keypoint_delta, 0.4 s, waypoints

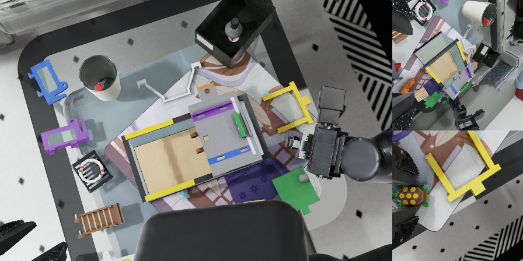R 264 1143 216, 6 96 26, 98 -2 -18, 34. L -259 908 11, 63 52 58, 78 -49 -39, 82. Camera 1174, 0 98 21, 100 0 0

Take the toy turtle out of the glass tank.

R502514500533499494467501506 L500500501501500499501500500
